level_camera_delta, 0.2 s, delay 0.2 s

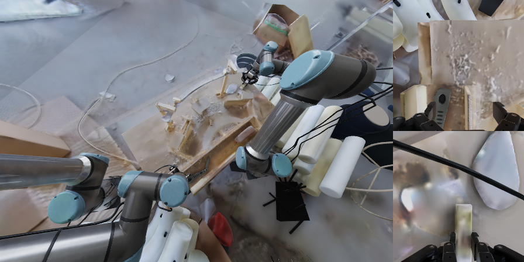R 490 741 678, 0 100 -1, -74 0 67, 26. L -25 644 -57, 1 100 3, -59 -2 80, 88. Camera 765, 8 95 31, 100 -9 0

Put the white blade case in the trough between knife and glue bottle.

R554422428501502500474 L500500500500500500499
